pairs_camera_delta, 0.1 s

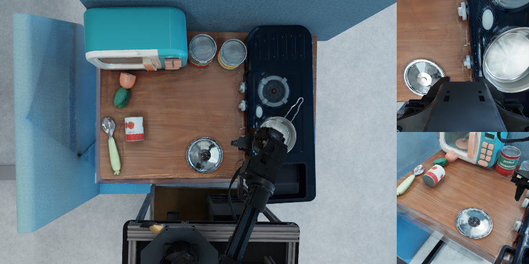R 118 27 637, -8 -2 100, 99 7 8, 31. Camera 743, 6 4 -100

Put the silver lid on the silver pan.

position x=-29 y=+10 z=+12 rotation rx=+0.9 ry=+0.4 rz=-0.7 grip=+1
